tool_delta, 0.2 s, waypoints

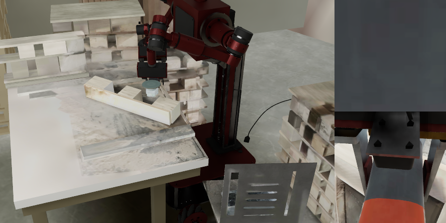R -81 1047 2078, 2 49 -87, -100 1 -2, 92. L -78 1119 2032, 2 97 26, 100 0 -5, 59. Camera 1270, 0 54 84, 100 0 0

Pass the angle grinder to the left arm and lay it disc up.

R502500497 L502494495502501499459
